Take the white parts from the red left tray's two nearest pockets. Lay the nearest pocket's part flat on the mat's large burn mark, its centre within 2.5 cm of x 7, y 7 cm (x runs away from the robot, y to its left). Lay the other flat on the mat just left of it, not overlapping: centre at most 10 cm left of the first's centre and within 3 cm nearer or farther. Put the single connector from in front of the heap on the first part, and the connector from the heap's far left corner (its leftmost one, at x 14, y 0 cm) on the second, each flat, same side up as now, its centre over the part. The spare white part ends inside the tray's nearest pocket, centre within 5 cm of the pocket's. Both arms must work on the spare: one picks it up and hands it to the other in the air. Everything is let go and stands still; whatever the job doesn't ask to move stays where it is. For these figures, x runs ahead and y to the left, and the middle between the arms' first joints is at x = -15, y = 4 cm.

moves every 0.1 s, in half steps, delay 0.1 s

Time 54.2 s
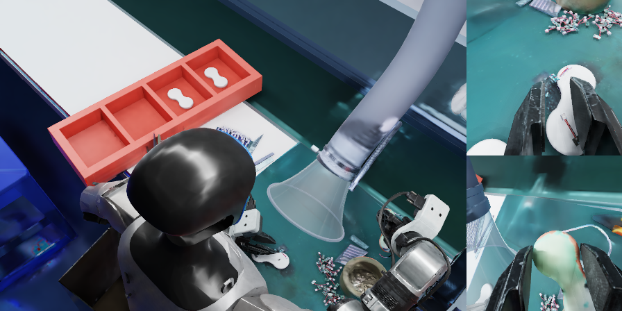C553 R575711370493555584579554471037e548692308 L522741368590543491489501401017e439700372

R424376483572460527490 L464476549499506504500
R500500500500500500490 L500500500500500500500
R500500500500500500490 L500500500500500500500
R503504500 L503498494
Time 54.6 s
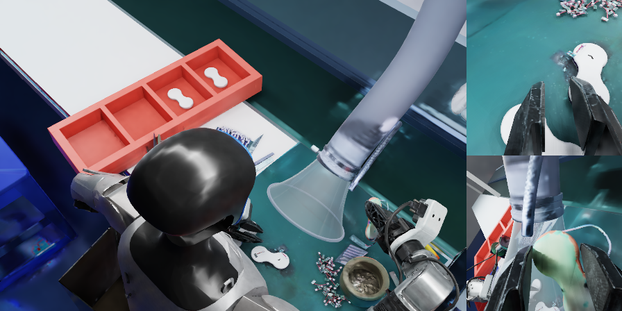C553 R568702369478536591575565493037e547694303 L518742370587547486486497401017e436695375

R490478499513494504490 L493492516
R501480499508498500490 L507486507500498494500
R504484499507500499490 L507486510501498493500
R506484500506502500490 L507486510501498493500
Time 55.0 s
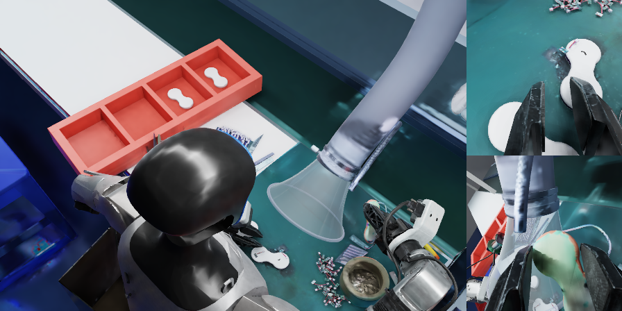C553 R565701368474533591574568497037e547694303 L516743371586549486485499401017e436695375

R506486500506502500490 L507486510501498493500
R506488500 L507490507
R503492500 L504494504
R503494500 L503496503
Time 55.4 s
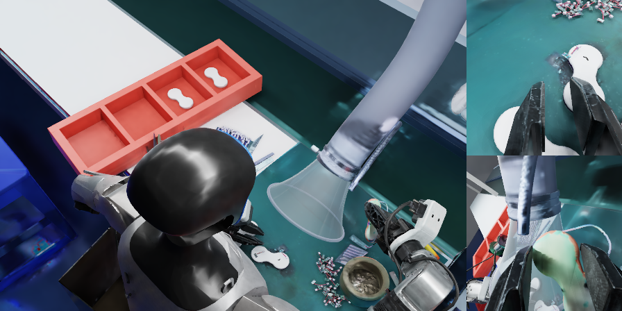C553 R566700368475531592573568497037e547694303 L517741372587547487485500401017e436695375

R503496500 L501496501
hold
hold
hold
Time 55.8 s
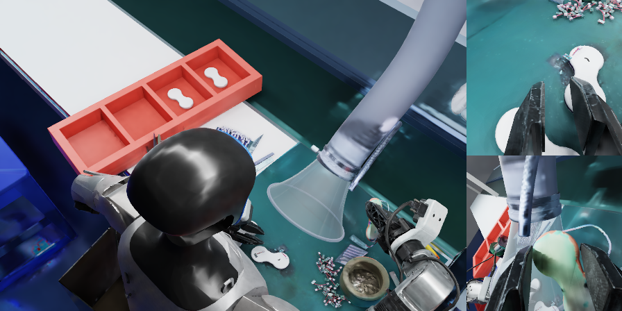C553 R566699368475531592574568498037e547694303 L517741372587547487486500401017e436695375

hold
R496492499504498501490 L501498496499504499514
R490484496508494503490 L506498492500506497500
R477462491521488507490 L511496483499512493495
R466444486531482509490 L516498473499516493488
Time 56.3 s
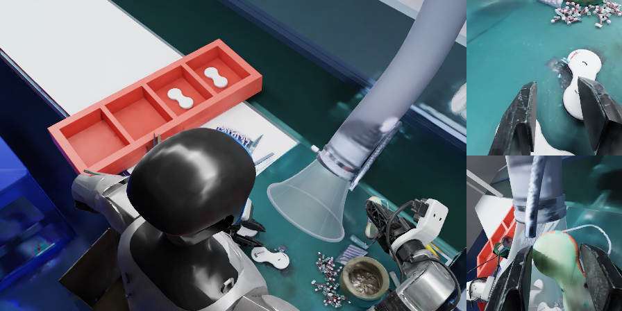C553 R565697368473527592573569502037e547694303 L518740371588545485484500401028e437696375

R445428484542474514490 L519500462496522490494
R428422487547468519490 L519502459497524489500
R411422492548464523490 L521508459497528489500
R401428497548462526490e470526513 L523510461499530490500
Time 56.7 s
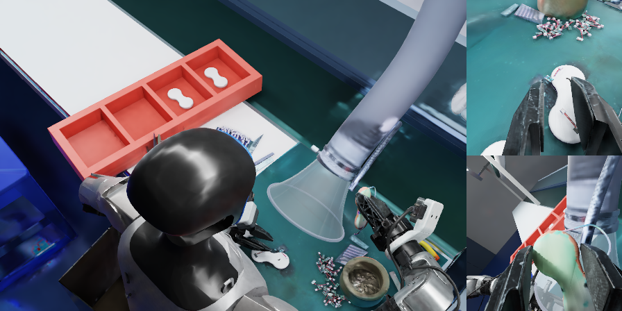C553 R556684366458500591564571530037e546695302 L522739366589538474472499404019e440698375

R398434497545460529490e467526515 L524512465499532496500
R400434495544460527490 L521514468500532500500
R410444497537462523490 L518516482503532506500
R422456495530468519490 L517518492504530510500
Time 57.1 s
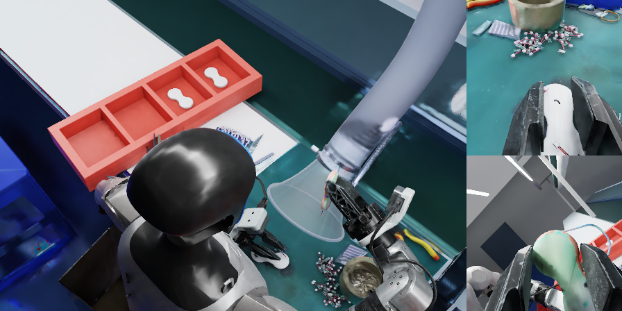C553 R540672366442468575543566561037e540699306 L527739361584535458455499410019e447701376

R442468495520474514490 L514518503508526514500
R452474497517480511490e487506507 L511518509508524517500
R466486497510486507490e496504496 L506516509507518516500
R475492500506490506490 L504514504506512511500
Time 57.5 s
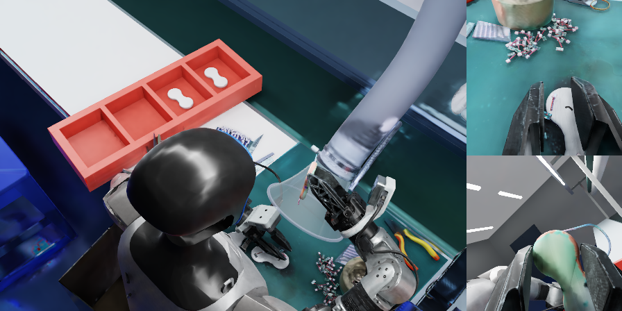C553 R531665365436454562529560575037e537701310 L530741362574541447442500419019e454701380

R487500501501494504490 L500512500503506508500
R493504501 L501508499
R493504501 L501504499
R493504501
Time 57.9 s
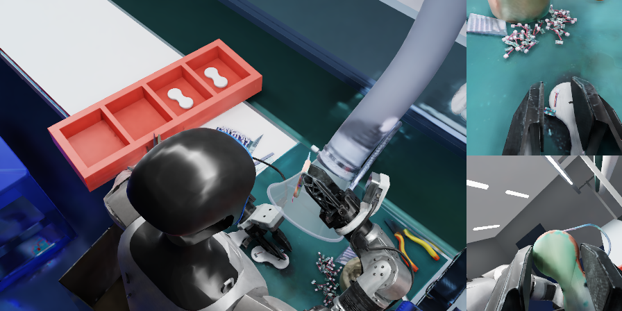C553 R529664365435452559527558577037e537701309 L530742362571545445439498421019e456700381

R493506501
R496506501
R496504501
hold
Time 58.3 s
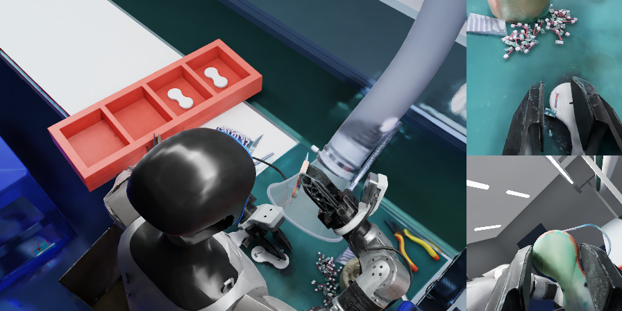C553 R529665366435452559526559577037e536701309 L530742362570545445439499421019e456700381

hold
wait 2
L497506500500504500500
L497508500501510501500
L497510500503512500500
